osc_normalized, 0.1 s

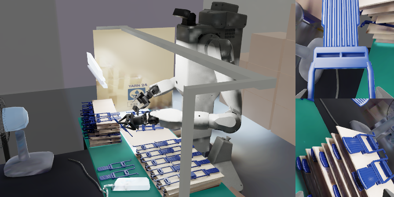R 387 -179 215, 80 56 -23, 52 -44 73, 66. L 561 79 207, 75 -57 -33, -58 -33 -75, 56. Camera 950 1645 960, -31 -89 -34, -94 33 0

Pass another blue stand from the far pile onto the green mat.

[-0.037, -0.076, -0.024, 0.037, 0.036, -0.061, -0.61, 0.049, 0.025, -0.026, -0.048, 0.049, 0.067, 0.33]
